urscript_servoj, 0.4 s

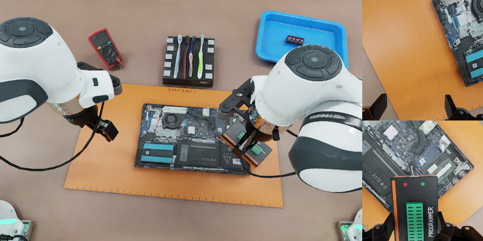R joints 63 -4 -5 -154 -2 152 16, 217 -171 102, 2 1 -100, 71 -70 0, 67. L joints -70 -12 20 -159 9 146 -31, 239 244 115, -3 2 -100, -44 -90 -1, 87. Camera -8 8 709, 43 1 -90, 2 -100 0
servoj([1.1058, -0.0628, -0.0924, -2.6839, -0.0398, 2.6477, 0.2729]) # right
rq_move(61) # right
servoj([-1.2135, -0.2137, 0.3441, -2.7827, 0.1502, 2.5480, -0.5388]) # left
rq_move(2) # left

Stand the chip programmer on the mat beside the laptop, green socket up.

servoj([1.2269, 0.1509, 0.0427, -2.4166, -0.0275, 2.5746, -0.0183]) # right
rq_move(180) # right
servoj([-1.2000, -0.2369, 0.3517, -2.7918, 0.1817, 2.5666, -0.5091]) # left
rq_move(0) # left
